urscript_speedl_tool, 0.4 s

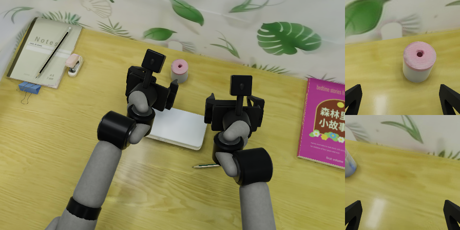R 141 701 310, 3 56 83, 100 -1 -3, 84. L -31 721 378, 34 55 76, 91 1 -42, 79. Camera 804, 0 94 35, 100 0 0

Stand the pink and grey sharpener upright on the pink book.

speedl(in_tool([0.017, -0.126, 0.050, 0.15, 0.00, -0.12]), a=5) # right
rq_move(14) # right
speedl(in_tool([-0.013, -0.129, -0.069, 0.14, 0.02, -0.09]), a=5) # left
rq_move(29) # left
